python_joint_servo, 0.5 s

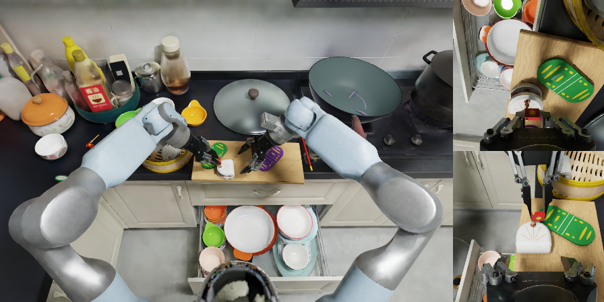R joints -103 -63 72 76 83 -14 -66, 529 -32 71, -3 57 -82, 100 5 0, 82. L joints 90 69 -55 -82 79 -14 -60, 530 47 86, 9 -57 -82, 99 15 0, 23. Camera 2 18 891, 58 0 -82, 0 -100 0
right.servo_j([-1.805, -1.093, 1.263, 1.326, 1.451, -0.246, -1.155])
right.gripper.move(0.082)
left.servo_j([1.569, 1.200, -0.957, -1.436, 1.372, -0.245, -1.049])
left.gripper.move(0.023)

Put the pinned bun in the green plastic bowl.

right.gripper.move(0.083)
left.servo_j([1.571, 1.203, -0.956, -1.436, 1.377, -0.243, -1.047])
left.gripper.move(0.082)
